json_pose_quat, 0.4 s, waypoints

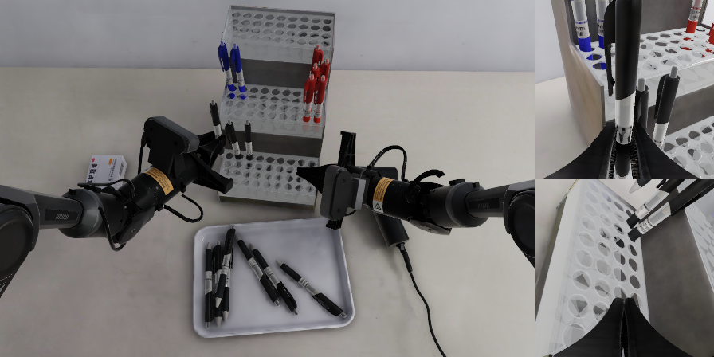R 423 -33 75, 45 81 -38, 74 -11 66, 0. L 443 122 135, 81 -51 -28, -53 -85 0, 10. Camera 12 5 718, 52 4 -85, 4 -100 -2
{"right": {"position": [0.423, -0.033, 0.075], "rotation": [0.074, -0.499, -0.664, -0.552], "gripper": 0.000}, "left": {"position": [0.443, 0.122, 0.135], "rotation": [0.168, 0.768, -0.221, 0.577], "gripper": 0.010}}

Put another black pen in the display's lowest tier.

{"right": {"position": [0.419, -0.036, 0.066], "rotation": [0.077, -0.507, -0.668, -0.540]}, "left": {"position": [0.456, 0.112, 0.132], "rotation": [0.169, 0.763, -0.221, 0.584], "gripper": 0.000}}
